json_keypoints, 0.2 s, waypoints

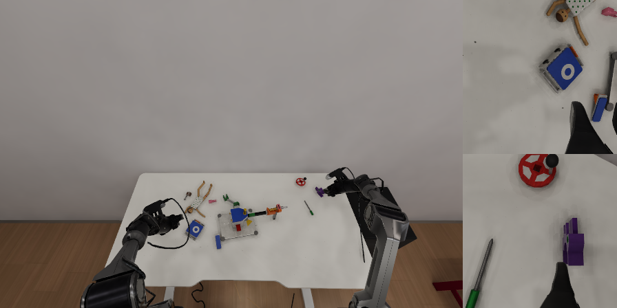R 537 -412 91, 43 23 -87, 51 -86 2, 48. L 299 327 200, 40 -19 -90, 30 -90 32, 26. Camera -49 76 1019, 67 2 -75, 1 -100 -2
{"right": {"points": [485.3, -440.2, 195.4, 519.9, -382.8, 90.2, 554.6, -441.2, 91.7]}, "left": {"points": [251.2, 349.9, 307.8, 306.0, 306.4, 207.5, 291.9, 348.1, 192.5]}}

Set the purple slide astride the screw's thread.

{"right": {"points": [492.0, -439.6, 185.6, 527.0, -380.4, 81.3, 561.5, -440.4, 81.7]}, "left": {"points": [196.1, 359.4, 298.4, 249.3, 331.6, 191.9, 240.0, 376.5, 185.6]}}
